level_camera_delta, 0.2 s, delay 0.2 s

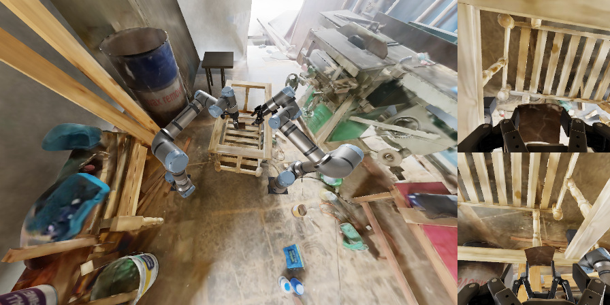R 168 733 686, -61 79 1, -3 -1 -100, 87. L 61 791 688, 24 97 0, 2 0 100, 62. Camera 1390, -1 87 49, 100 1 0

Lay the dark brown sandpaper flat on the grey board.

R500500500500500500501 L510499497500501499490
